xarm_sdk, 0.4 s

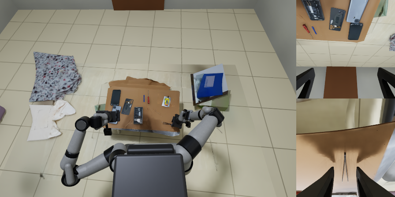R 316 -178 23, 9 40 -91, -98 20 0, 32. L 281 247 327, 58 0 -81, -1 100 0, 89. Camera -118 -5 1226, 49 2 -87, -1 -100 -2
right.set_servo_cartesian([316.3, -177.7, 23.4, -179.7, 24.3, -101.7])
right.set_gripper_position(299)
left.set_servo_cartesian([281.0, 247.4, 327.3, 180.0, 35.7, -179.7])
left.set_gripper_position(843)

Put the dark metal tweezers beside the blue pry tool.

right.set_servo_cartesian([316.0, -176.1, 16.6, -179.7, 24.5, -101.4])
right.set_gripper_position(287)
